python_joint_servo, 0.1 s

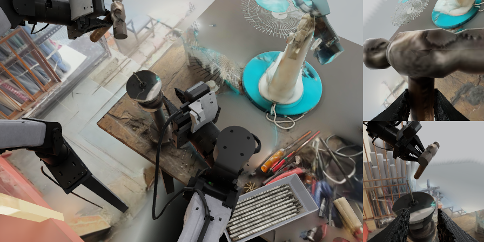R joints 22 81 34 49 -61 2, 266 37 374, 13 99 1, 99 -13 -1, 30. L joints 37 64 57 -38 41 68, 303 316 372, 81 -22 -54, -50 -72 -47, 25. Camera 84 -183 822, 31 33 -89, 73 -69 0
right.servo_j([0.390, 1.414, 0.592, 0.855, -1.069, 0.042])
right.gripper.move(0.030)
left.servo_j([0.639, 1.110, 0.997, -0.671, 0.713, 1.178])
left.gripper.move(0.025)

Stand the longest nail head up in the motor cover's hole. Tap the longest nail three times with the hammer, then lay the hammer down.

right.servo_j([0.362, 1.359, 0.584, 0.896, -1.148, 0.054])
left.servo_j([0.606, 1.256, 1.034, -0.808, 0.563, 0.969])
left.gripper.move(0.000)
